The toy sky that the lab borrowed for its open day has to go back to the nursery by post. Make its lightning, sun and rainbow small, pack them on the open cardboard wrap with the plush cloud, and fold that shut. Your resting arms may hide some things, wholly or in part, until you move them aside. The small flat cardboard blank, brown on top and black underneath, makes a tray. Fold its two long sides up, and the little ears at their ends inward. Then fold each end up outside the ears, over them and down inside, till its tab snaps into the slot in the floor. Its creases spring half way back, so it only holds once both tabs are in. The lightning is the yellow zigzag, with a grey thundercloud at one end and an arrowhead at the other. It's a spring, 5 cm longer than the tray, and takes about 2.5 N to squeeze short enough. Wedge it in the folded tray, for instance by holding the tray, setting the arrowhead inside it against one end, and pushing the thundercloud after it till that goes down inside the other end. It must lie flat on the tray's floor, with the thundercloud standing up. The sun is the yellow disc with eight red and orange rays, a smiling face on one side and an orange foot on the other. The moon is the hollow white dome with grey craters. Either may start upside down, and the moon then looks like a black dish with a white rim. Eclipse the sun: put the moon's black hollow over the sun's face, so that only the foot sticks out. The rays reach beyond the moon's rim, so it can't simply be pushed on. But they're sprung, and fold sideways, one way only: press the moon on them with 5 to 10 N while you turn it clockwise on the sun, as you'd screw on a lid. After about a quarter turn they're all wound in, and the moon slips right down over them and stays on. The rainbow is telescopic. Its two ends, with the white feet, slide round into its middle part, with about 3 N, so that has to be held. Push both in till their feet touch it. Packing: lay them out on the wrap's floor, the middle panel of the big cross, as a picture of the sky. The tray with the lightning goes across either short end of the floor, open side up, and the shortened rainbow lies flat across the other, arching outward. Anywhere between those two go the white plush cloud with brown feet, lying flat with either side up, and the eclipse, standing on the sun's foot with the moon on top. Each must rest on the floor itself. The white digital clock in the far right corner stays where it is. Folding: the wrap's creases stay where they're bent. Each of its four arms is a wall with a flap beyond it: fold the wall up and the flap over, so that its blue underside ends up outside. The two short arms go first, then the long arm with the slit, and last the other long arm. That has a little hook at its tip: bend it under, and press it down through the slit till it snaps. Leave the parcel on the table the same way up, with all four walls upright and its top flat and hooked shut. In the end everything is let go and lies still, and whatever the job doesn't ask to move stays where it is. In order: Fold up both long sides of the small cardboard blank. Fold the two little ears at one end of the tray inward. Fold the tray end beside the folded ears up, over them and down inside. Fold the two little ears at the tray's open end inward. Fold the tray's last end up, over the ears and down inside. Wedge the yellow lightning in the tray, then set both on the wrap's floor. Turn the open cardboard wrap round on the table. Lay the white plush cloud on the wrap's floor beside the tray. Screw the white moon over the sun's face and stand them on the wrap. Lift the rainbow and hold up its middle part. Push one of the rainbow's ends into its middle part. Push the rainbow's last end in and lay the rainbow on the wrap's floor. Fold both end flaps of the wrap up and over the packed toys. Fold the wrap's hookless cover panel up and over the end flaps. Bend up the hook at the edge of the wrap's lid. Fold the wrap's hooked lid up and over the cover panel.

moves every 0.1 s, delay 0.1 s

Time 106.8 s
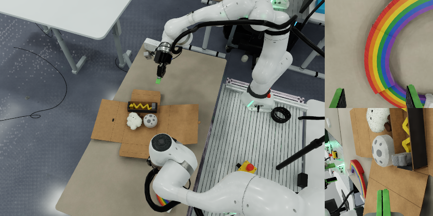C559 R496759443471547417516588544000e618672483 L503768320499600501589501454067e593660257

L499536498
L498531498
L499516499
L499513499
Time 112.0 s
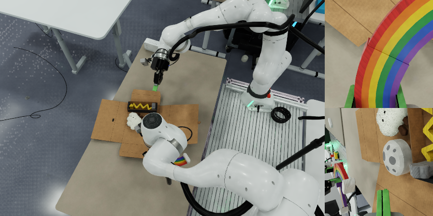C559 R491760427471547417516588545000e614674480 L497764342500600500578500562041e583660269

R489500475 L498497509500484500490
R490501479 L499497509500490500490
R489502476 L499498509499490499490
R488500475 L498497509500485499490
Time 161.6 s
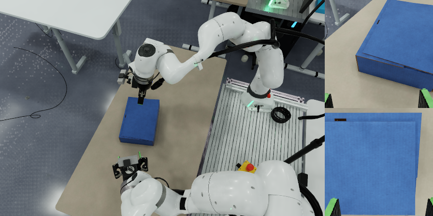C559 R475752415483599501511501599089e597683458 L466752337479545587597500523090e579661273

hold
hold
hold
hold
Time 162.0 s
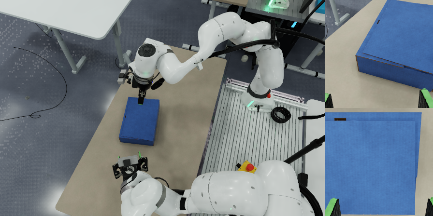C559 R475752415483599501511501599089e597683459 L466752337479545587597500523090e579661273

hold
hold
hold
hold
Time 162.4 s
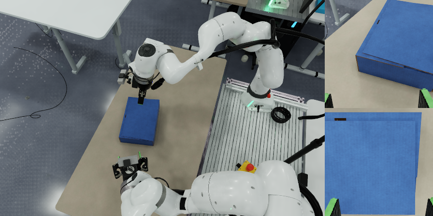C559 R475752415483599501511501599089e597683459 L466752337479545587597500523090e579661273

hold
hold
hold
hold
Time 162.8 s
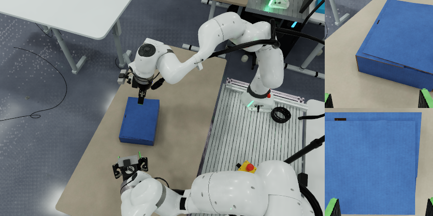C559 R475752415483599501511501599089e597683459 L466752337479545587597500523089e579661273

done
